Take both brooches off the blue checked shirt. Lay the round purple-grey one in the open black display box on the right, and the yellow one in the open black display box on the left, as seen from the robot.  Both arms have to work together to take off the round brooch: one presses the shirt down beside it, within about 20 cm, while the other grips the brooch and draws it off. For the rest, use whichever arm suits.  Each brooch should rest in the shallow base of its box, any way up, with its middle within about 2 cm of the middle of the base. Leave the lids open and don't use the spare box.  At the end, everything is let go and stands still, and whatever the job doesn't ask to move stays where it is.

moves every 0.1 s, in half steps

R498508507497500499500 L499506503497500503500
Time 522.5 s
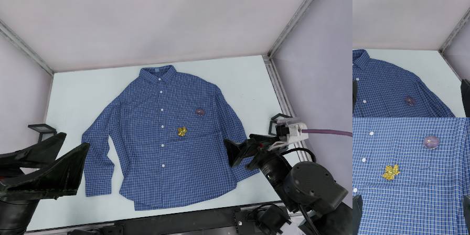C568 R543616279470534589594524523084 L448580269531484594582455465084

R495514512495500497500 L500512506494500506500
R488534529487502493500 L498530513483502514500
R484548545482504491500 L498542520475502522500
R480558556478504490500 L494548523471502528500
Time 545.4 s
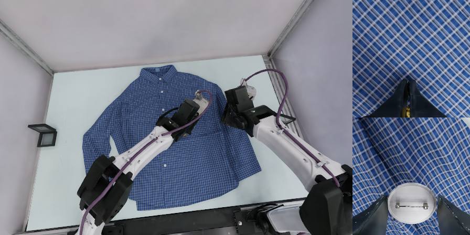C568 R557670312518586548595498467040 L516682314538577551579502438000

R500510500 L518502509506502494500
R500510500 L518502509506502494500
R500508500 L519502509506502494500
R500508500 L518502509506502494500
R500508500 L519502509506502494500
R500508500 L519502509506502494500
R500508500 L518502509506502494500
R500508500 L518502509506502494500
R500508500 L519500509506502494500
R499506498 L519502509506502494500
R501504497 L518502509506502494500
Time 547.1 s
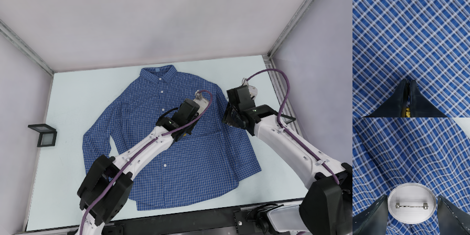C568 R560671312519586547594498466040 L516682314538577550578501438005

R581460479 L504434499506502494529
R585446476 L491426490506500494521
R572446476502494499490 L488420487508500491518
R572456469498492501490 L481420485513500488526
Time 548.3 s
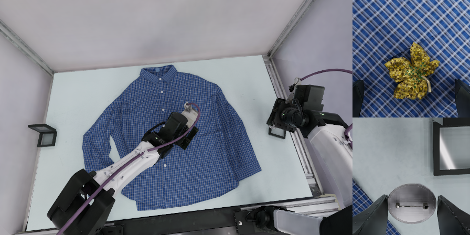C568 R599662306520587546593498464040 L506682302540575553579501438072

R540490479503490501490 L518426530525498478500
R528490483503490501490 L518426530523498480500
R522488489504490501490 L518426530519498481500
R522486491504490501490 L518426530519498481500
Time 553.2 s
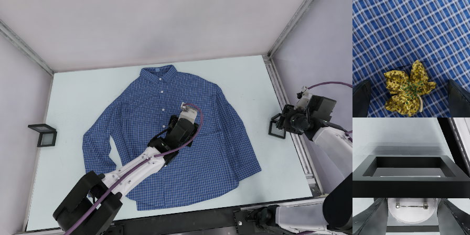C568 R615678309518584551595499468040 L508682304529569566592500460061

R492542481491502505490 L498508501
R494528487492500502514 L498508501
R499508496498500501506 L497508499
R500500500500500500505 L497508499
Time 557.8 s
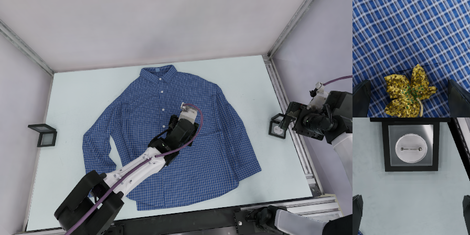C568 R612659301517586547595499468083 L508682305528567568592500461061

L496506495
L496506495
L496506495499500503465
L496506495499500503465
L496508493497502503474
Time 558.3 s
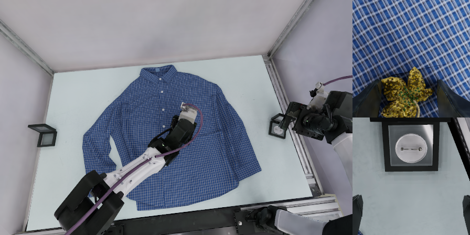C568 R612659301517586547595499468083 L508682306529567569592500462043

L496508493495502504484
L496508493495502504484
L496508493495502504484
L498500492
L496492493
L496476493
L496458495
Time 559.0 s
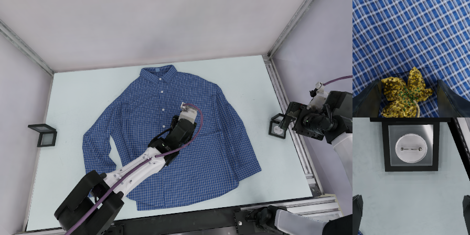C568 R612659301517586547595499468083 L508682305528567568592500462043

L492440494
L486424494
L484418496
L490412507506500494490
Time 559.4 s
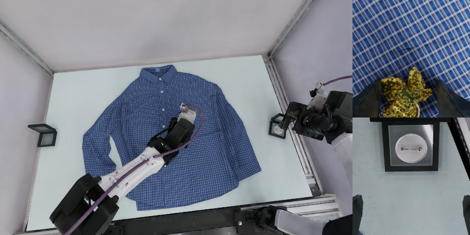C568 R612659301517586547595499468083 L505682301524574563592504461043

L503410518513502488490
L512410526516502485490
L518410532520502483490
L519412536522500483490
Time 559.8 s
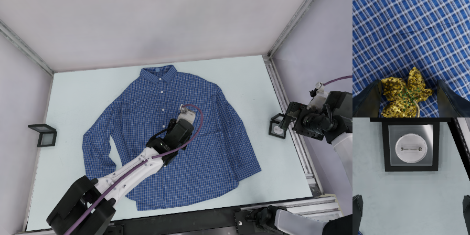C568 R612659301517586547595499468083 L503682299522577560592504460043

L520412538522500483490
L520410538521500481490
L520414538522500483490
L519428534520500483490
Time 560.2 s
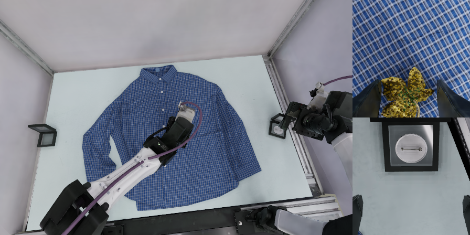C568 R612659301517586547595499468083 L504675301525573564592503461043

L519452528515500487490
L513480515506500494490
L506504505
L499512498
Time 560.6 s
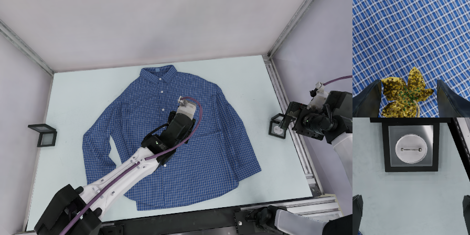C568 R612659301517586547595499468083 L506668304529567568592500461043

L499516496
L498516494
L498516494
L497516497
L497516497
L499516496
L497514497
L497508497
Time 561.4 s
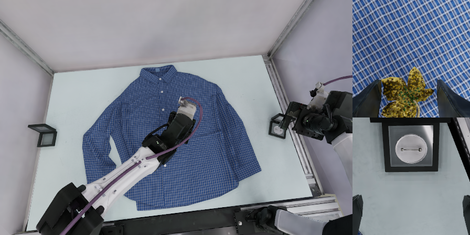C568 R612659301517586547595499468083 L506670304528568567592501461043

L499502496
hold
hold
hold
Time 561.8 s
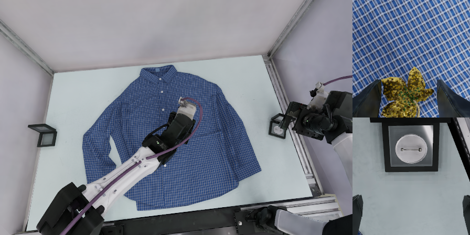C568 R612659301517586547595499468083 L506670304528569567592501461043

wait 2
L489496499
L479492498502496499490
L450484493502492499490
L421476489502486499490
L426470489504486499490
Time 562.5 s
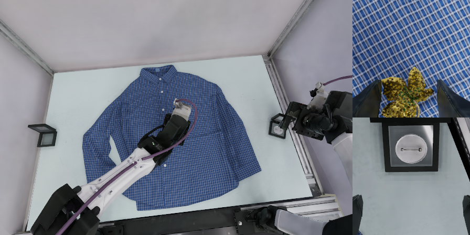C568 R612659301517586547595499468083 L499672302525571566593502464043

L423456494507484496490
L422456493508484498490
L407466485504482499490
L427474489504484501490
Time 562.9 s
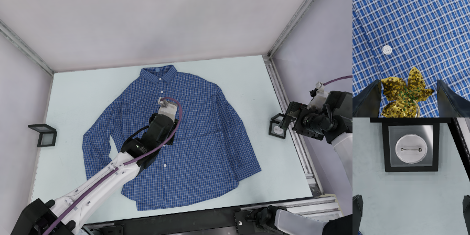C568 R612659301517586547595499468083 L488666302521569569595501470043

L423474488504484501490
L422478484504484501490
L402482480503480501490
L421480487503482501490
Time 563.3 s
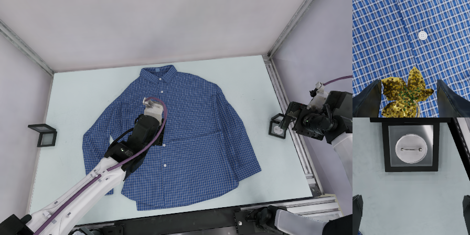C568 R612659301517586547595499468083 L477663300516568571597500477043

L421480487503482501490
L421488482503482503490
L402496476501478504490
L417496482501482504490
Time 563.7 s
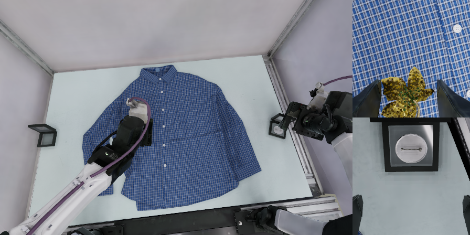C568 R612659301517586547595499468083 L467661299511568573599500486043

L416494484503480503490
L416496484503480503490
L403502478501478504490
L417500484501482504490
